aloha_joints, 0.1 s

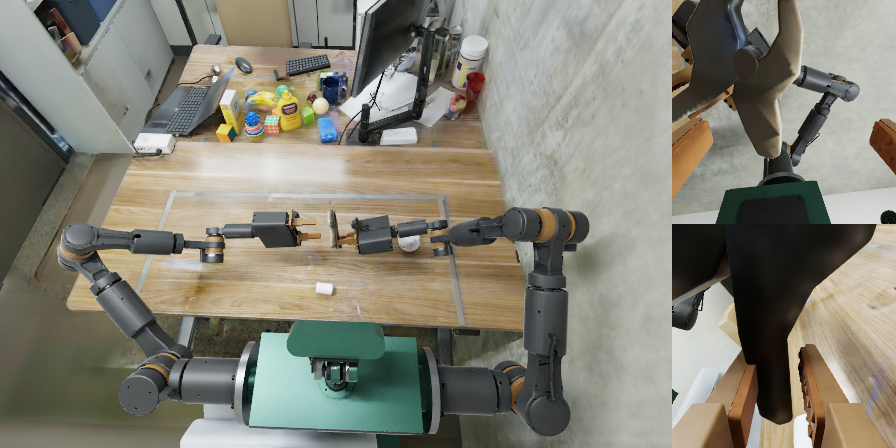R joints 30 89 104 97 80 68 -121, 388 8 202, -9 98 -20, 84 -3 -54, 16. L joints -35 50 52 -125 -71 -45 -109, 382 78 270, 0 -100 9, -5 9 99, 72. Camera -95 -14 1099, 51 3 -86, 4 -100 -2
[-0.604, 0.874, 0.900, -2.189, -1.231, -0.786, -1.901, 1.00, 0.528, 1.552, 1.816, 1.699, 1.402, 1.180, -2.117, 0.22]

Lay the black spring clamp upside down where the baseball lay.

[-0.604, 0.874, 0.900, -2.189, -1.231, -0.786, -1.901, 1.00, 0.509, 1.542, 1.826, 1.703, 1.500, 1.216, -2.205, 0.01]
